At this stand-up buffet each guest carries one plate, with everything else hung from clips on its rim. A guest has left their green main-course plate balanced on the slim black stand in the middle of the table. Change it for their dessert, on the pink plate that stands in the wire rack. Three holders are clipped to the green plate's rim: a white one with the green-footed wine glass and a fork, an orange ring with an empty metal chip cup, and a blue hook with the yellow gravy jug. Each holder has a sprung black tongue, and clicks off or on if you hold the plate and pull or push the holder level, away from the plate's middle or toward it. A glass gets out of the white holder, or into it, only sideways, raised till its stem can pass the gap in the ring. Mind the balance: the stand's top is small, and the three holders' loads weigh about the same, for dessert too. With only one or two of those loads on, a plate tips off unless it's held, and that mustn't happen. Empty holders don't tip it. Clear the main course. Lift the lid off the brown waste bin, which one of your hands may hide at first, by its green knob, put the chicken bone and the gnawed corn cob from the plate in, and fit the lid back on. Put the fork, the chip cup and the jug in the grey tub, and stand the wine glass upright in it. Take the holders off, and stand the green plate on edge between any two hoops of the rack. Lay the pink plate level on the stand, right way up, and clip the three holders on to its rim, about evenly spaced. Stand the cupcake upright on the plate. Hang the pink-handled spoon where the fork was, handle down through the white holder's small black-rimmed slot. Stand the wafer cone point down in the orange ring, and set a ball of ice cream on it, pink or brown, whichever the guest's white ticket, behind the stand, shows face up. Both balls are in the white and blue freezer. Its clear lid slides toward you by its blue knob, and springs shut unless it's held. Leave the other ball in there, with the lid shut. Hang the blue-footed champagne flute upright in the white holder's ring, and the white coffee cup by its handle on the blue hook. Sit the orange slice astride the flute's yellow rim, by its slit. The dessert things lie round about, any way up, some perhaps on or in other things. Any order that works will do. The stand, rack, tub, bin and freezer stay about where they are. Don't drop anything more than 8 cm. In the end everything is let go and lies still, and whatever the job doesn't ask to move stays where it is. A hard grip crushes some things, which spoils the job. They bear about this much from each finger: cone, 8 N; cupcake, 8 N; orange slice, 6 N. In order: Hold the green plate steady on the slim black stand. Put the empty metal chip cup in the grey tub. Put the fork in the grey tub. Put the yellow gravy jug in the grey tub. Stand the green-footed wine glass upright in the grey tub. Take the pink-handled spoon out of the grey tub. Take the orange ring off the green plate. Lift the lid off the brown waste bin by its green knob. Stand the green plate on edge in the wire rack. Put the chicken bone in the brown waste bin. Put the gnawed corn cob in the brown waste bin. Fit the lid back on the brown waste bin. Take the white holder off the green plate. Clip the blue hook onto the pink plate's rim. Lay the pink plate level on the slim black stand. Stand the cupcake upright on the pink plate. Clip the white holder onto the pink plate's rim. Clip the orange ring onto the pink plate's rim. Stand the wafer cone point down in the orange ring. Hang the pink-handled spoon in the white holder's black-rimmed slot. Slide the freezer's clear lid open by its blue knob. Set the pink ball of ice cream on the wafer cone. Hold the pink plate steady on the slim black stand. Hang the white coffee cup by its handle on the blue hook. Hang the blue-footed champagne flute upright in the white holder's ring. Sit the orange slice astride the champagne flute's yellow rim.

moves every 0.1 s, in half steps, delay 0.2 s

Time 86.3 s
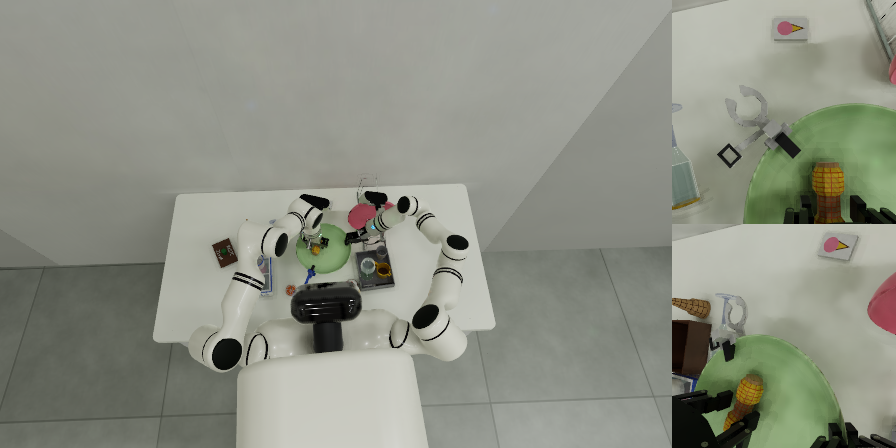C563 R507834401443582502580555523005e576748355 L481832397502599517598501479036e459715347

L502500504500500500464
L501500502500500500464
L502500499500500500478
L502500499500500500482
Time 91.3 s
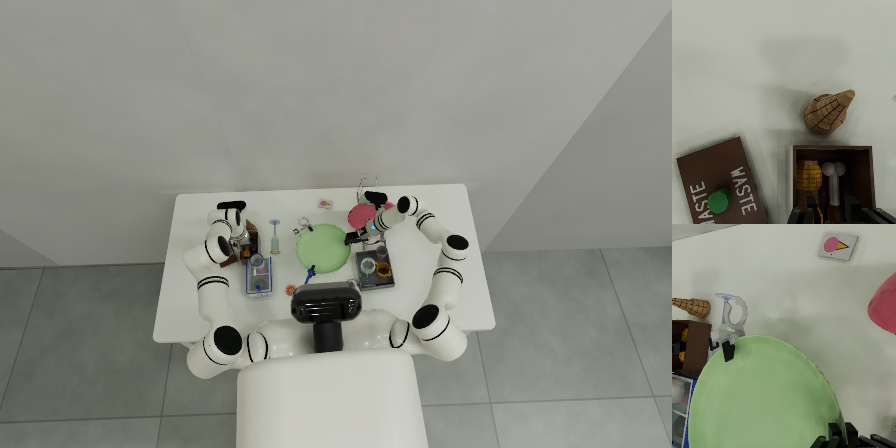C563 R507834401443582502580555523005e576748355 L416850405498598517599500512027e420732348

L498452496
L495448496
L490460494
L486472496
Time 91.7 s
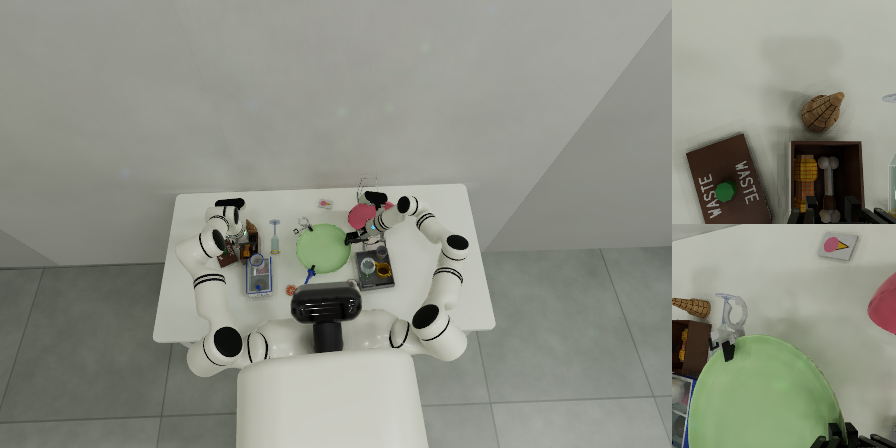C563 R507834401443582502580555523005e576748355 L416842402499599517599499512027e419725349

L473476487
L461474482498500501500
L437466475498498501506
L420460461496498500506
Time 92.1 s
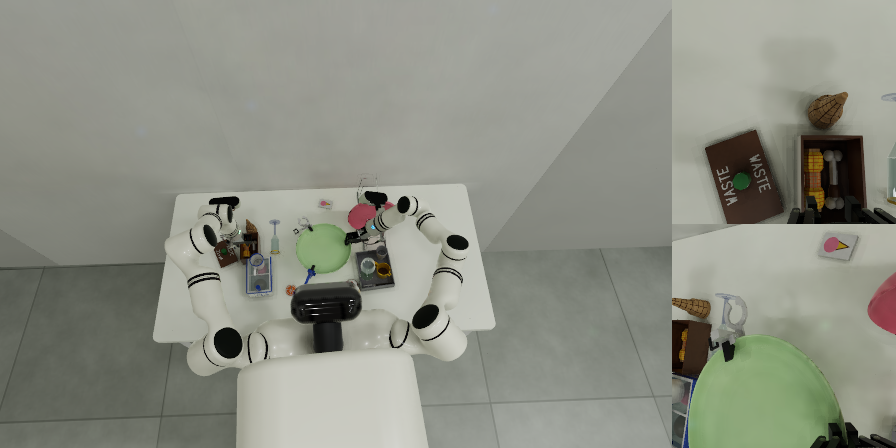C563 R507834401443582502580555523005e576748355 L411836400498599517599500512027e414717347

L411456456
L413456460497496499500
L448476475
L484492491
